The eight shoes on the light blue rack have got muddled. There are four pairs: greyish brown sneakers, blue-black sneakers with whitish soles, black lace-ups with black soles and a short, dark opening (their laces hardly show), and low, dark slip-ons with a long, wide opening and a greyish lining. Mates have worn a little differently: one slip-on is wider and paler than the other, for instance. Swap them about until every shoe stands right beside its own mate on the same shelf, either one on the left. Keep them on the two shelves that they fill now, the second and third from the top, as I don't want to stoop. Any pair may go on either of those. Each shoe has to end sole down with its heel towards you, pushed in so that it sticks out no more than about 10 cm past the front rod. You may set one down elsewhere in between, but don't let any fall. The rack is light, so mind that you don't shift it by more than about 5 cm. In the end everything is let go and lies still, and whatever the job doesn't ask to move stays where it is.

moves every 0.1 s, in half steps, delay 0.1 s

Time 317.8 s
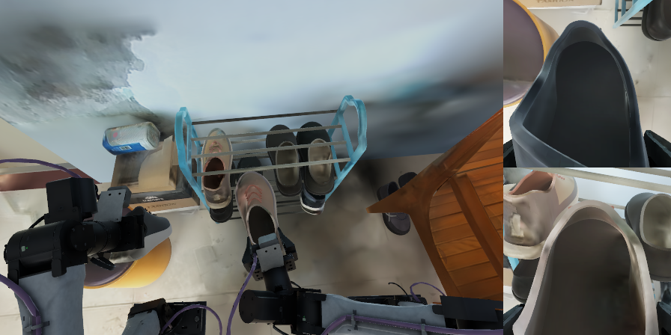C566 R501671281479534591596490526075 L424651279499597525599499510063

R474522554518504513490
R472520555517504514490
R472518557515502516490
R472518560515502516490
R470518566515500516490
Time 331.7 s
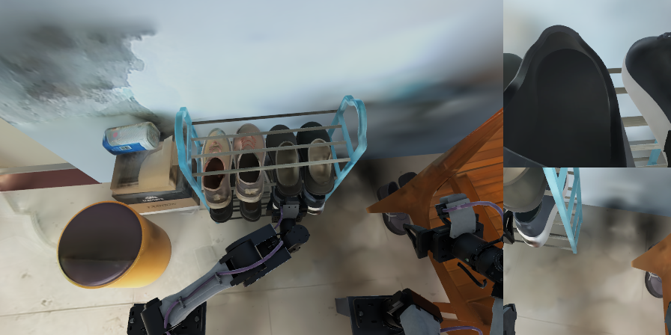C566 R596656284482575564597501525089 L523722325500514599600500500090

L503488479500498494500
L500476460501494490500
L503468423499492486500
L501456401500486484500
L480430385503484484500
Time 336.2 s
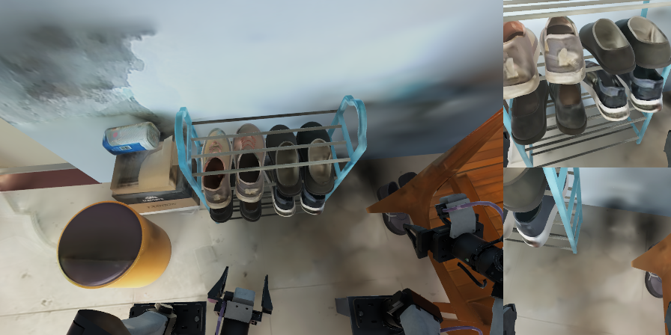C566 R596656284482575564597501525089 L491666257521524595598498479090

L500504500
hold
hold
hold
hold
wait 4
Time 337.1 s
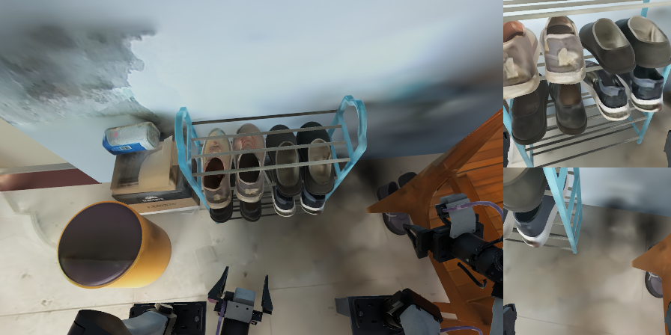C566 R596656284482575564597501525089 L491666257521524595598498478090

hold
hold
hold
hold
hold
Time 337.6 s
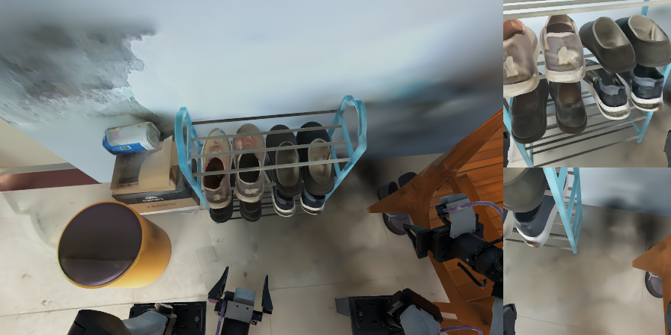C566 R596656284482575564597501525089 L491667257521524595598498479090

done
